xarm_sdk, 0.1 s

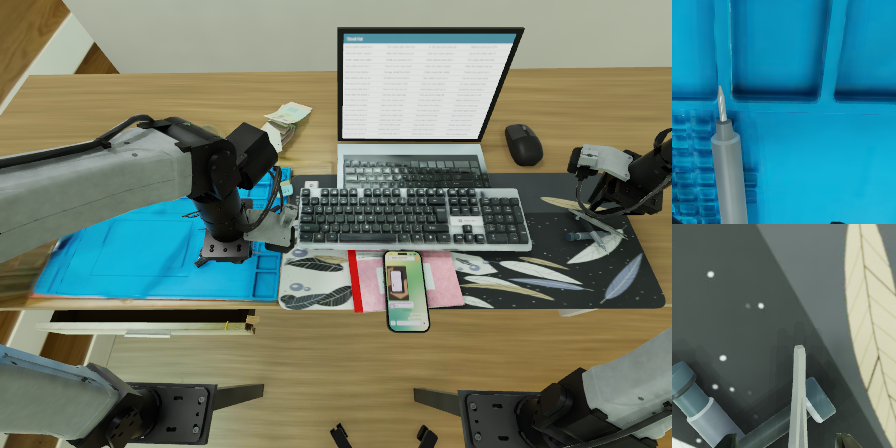R 347 -474 63, 2 9 -100, 88 -47 -2, 29. L 251 176 56, -6 11 -99, -100 -8 5, 32. Camera 56 -5 551, 45 2 -89, 2 -100 -1
right.set_servo_cartesian([347.1, -473.9, 62.9, -178.8, -4.9, 61.9])
right.set_gripper_position(247)
left.set_servo_cartesian([251.4, 176.2, 56.1, 177.3, 6.5, -85.7])
left.set_gripper_position(279)

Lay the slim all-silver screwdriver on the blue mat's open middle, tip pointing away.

right.set_servo_cartesian([356.0, -470.9, 50.0, -180.7, -7.5, 61.6])
right.set_gripper_position(239)
left.set_servo_cartesian([263.3, 176.9, 41.9, 180.5, 7.0, -84.8])
left.set_gripper_position(278)
